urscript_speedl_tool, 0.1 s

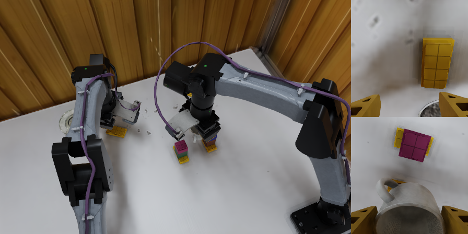R 64 679 375, -3 100 -4, -60 1 80, 59. L -206 746 457, 1 99 13, -24 12 -96, 50. Camera 803, 0 85 52, 100 0 0

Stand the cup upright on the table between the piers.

speedl(in_tool([0.000, 0.000, 0.000, 0.00, 0.00, 0.00]), a=5) # right
rq_move(205) # right
speedl(in_tool([0.004, 0.011, 0.004, -0.01, 0.02, -0.03]), a=5) # left
rq_move(119) # left
